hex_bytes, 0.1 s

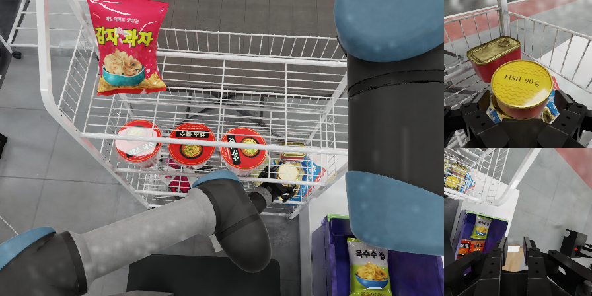R 269 395 206, 55 82 15, 79 -57 23, 22. L 244 1218 352, 62 50 60, 69 0 -72, 85. Camera 756, 0 93 36, 100 0 0

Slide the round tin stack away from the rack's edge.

800800800800800800BDB8018057FD800800800006
